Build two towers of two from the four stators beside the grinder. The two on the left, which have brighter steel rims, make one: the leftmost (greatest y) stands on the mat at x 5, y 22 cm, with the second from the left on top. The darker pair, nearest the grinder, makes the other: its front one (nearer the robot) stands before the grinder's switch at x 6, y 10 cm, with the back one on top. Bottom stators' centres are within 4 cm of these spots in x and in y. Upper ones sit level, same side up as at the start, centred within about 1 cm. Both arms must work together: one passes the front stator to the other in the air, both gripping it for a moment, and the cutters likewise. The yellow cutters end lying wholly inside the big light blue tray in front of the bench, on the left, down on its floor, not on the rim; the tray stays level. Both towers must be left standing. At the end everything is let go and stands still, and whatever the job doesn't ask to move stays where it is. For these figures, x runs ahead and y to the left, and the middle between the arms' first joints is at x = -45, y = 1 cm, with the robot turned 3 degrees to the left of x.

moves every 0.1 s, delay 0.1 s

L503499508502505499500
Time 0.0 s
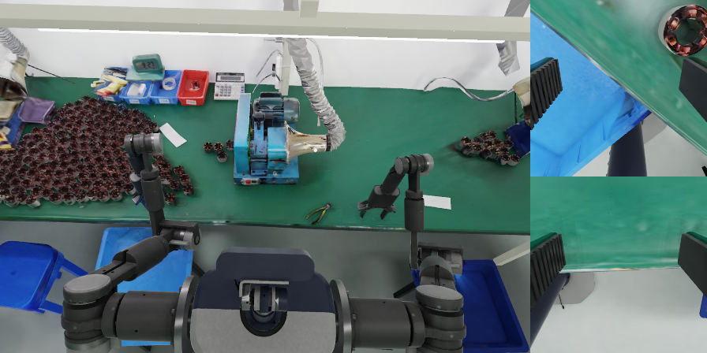C558 R612796387500600494600500494074e634762334 L400781395496600494576506565074e421757352

R503500499 L505498515505510499500
R503500499 L508497526508517498500
R503500499 L511497534510522497500
L511496536511523497500
L512495538512524497500
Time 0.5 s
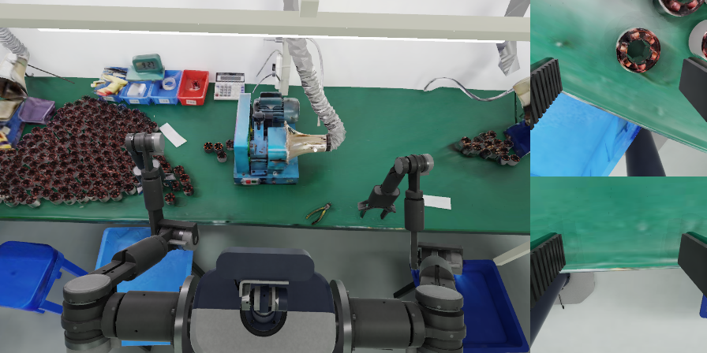C558 R612796387500600494600500494074e634762334 L405780407501600507592497540074e419757352

L512495537511524497495e478501502
L511496536511524498495e474500502
L508496537512525498494
L510496537511524497500
L511495537511523497500
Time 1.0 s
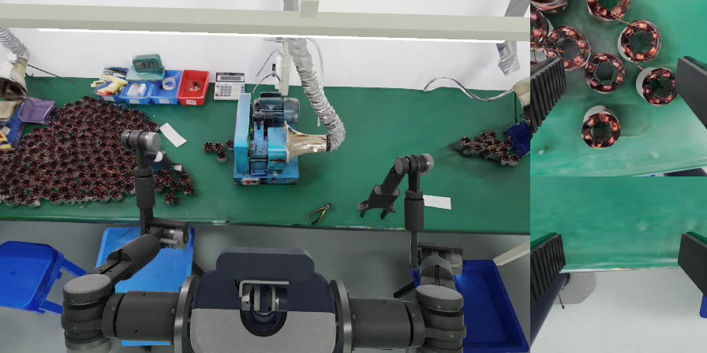C558 R612796387500600494600500494074e634762334 L413778427515596525599487489069e410756354

L510495537511524497500
L510495537511524497495
L509494537511523497495
L508494537511523498495
L509494538511524497500
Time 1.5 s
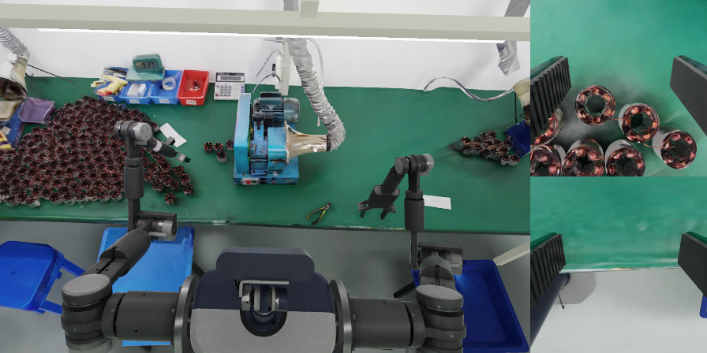C558 R612796387500600494600500494074e634762334 L421776447535588532581489442065e400751358

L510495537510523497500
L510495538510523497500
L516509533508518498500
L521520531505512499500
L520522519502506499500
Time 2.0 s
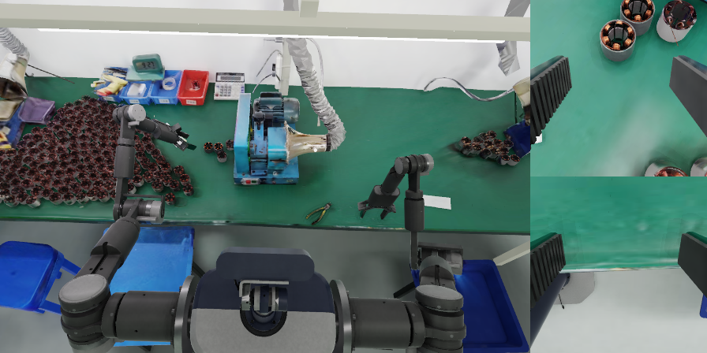C558 R612796387500600494600500494074e634762334 L428778467552580530550500414065e392737365

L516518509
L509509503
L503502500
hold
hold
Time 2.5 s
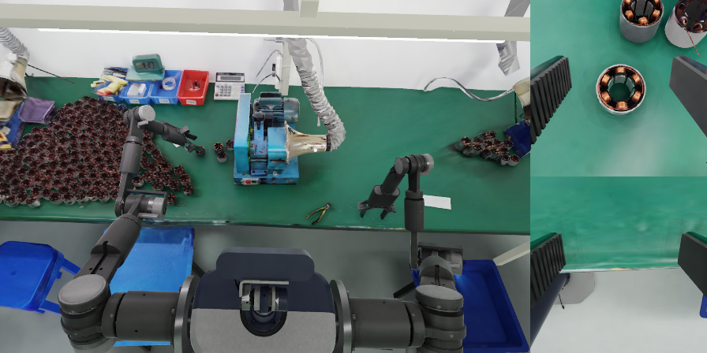C558 R612796387500600494600500494074e634762334 L433785470554579528548499412065e394734367

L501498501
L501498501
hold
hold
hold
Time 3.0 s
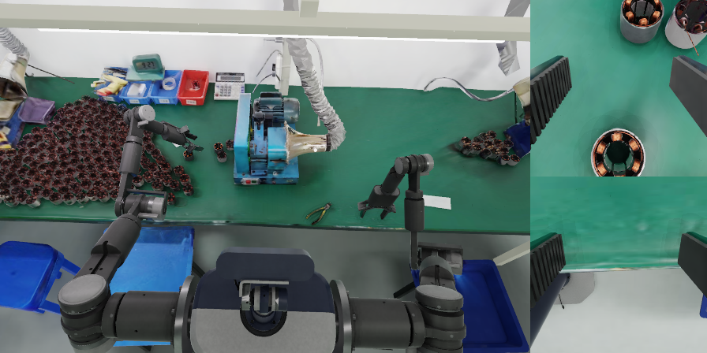C558 R612796387500600494600500494074e634762334 L433785470554579528548499412065e394734367

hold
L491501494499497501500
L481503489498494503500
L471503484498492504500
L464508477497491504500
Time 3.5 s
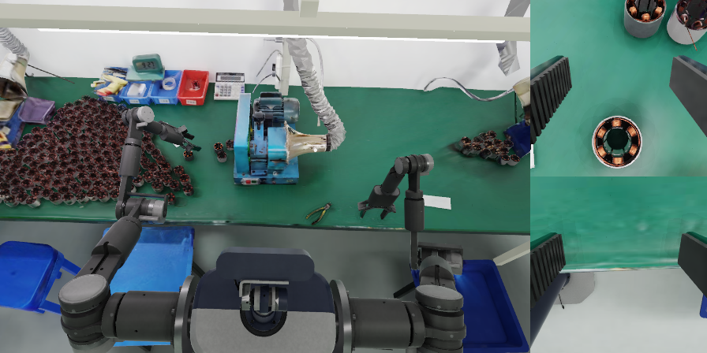C558 R612796387500600494600500494074e634762334 L429783468550581531552500415065e394738365

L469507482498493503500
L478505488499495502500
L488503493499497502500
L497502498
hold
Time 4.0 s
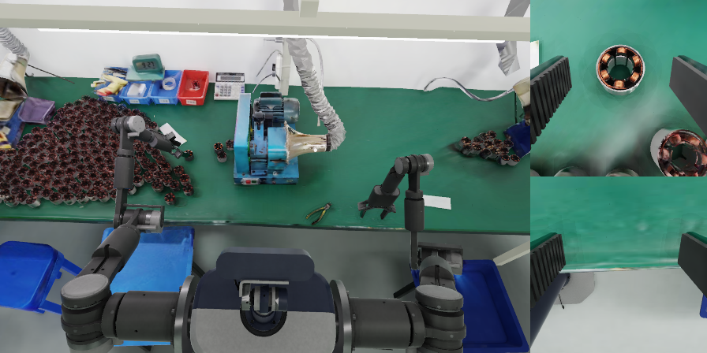C558 R612796387500600494600500494074e634762334 L417785462543584533561500420065e390745360

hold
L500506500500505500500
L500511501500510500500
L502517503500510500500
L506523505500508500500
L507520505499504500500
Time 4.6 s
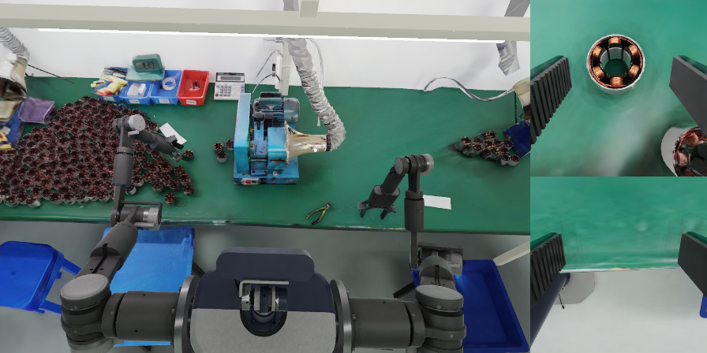C558 R612796387500600494600500494074e634762334 L418792462547584527550500413065e389743362

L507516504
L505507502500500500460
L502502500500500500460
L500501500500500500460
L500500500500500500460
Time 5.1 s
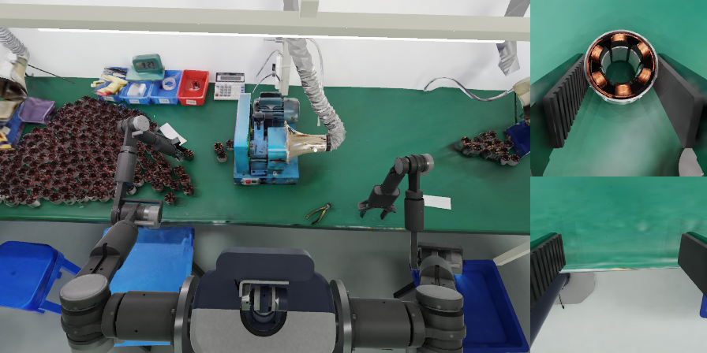C558 R612796387500600494600500494074e634762334 L420797464547584526548500412043e389741363

L500500500500500500460
L500500500500500500460
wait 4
L496489497
L491478495
L495469486501503500490
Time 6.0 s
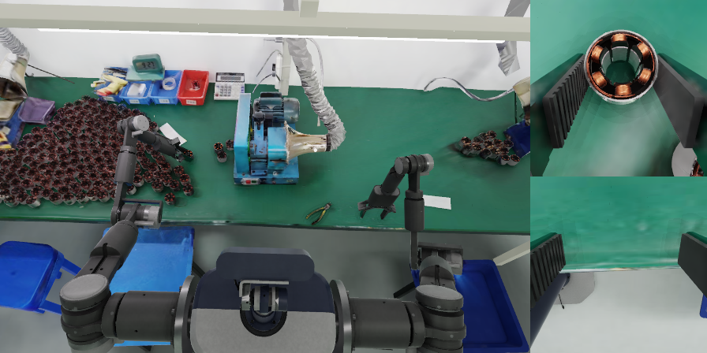C558 R612796387500600494600500494074e634762334 L420795462547584525548499412043e389742362

L502465477501506500490
L521479464500511500490
L537489455500516500490
L543496452501517500490
L543498451501516500490
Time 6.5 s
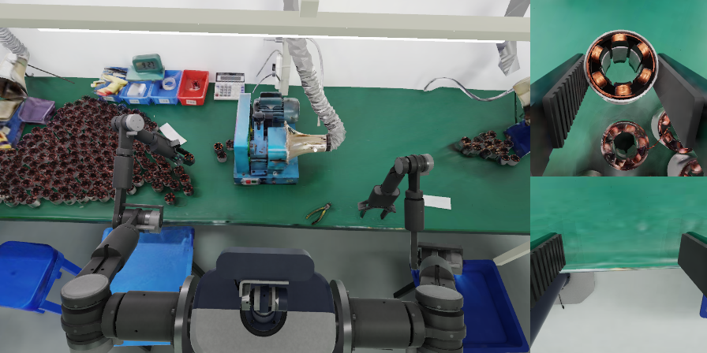C558 R612796387500600494600500494074e634762334 L428782445551584517530500405043e391746359

L544501451500514500490
L544503450500513500490
L545505450500513499490
L545506450500512499490
L537515459500509500490
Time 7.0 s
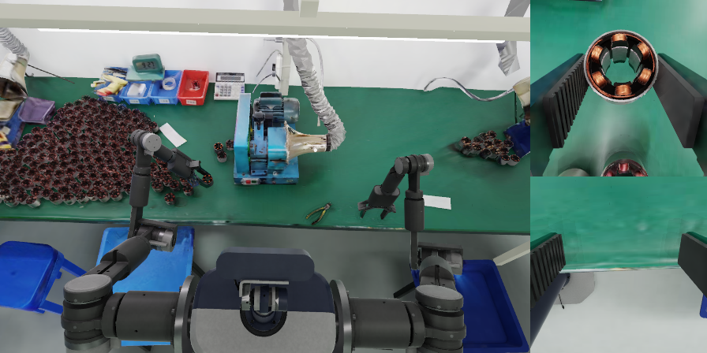C558 R612796387500600494600500494074e634762334 L450783418554584503505501400043e400759352

L529524468500508500490
L516528482499504500490
L505527494
L500521497
L500514498e490505494
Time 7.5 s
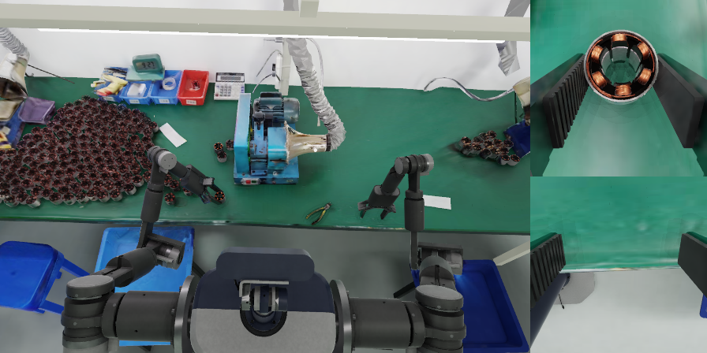C558 R612796387500600494600500494074e634762334 L460794407554584498496500400043e405768343

L500507500500500500517e490501498
L497503500500500500517
L499501500500500500517
L499501499500500500508
L500500500
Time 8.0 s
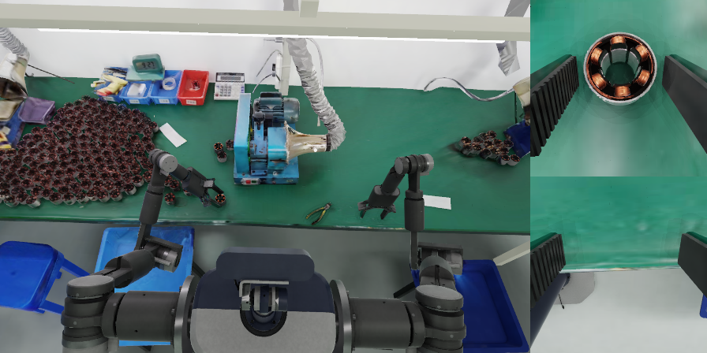C558 R612796387500600494600500494074e634762334 L460797407554584498496500400057e403769342

hold
hold
L493489500
L485477500
L482470510500493501500
L482466520500485501500
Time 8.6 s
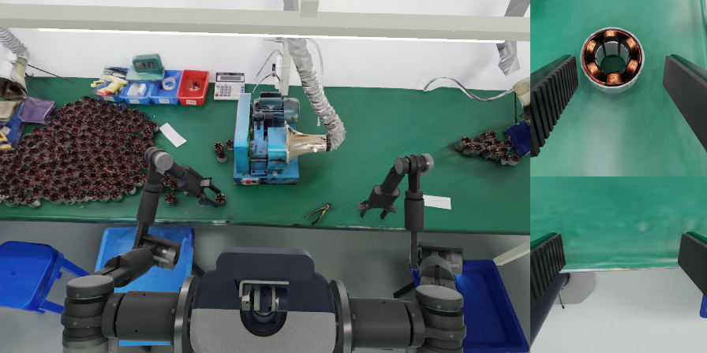C558 R612796387500600494600500494074e634762334 L457792406554584498498499400057e402767343

L490473529500479501500
L498483535500474501500
L503487534499472501500
L504488532499473501500
L504488534500473501500
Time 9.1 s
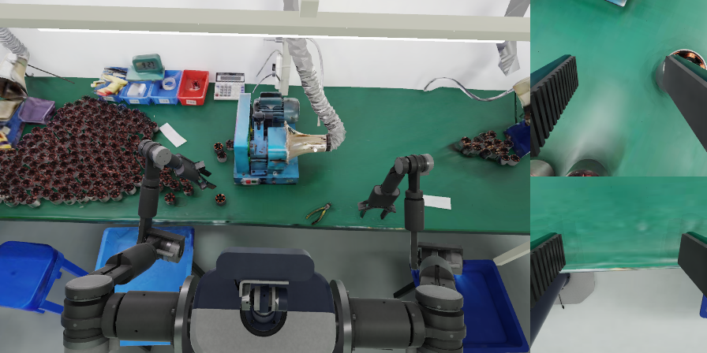C558 R612796387500600494600500494074e634762334 L452782423546586520543498410057e407763348

L503488533499473502500e511491509
L505488533499474502500e508488512
L502488534500474502500
L502489534499473502500
L503489533499474502500
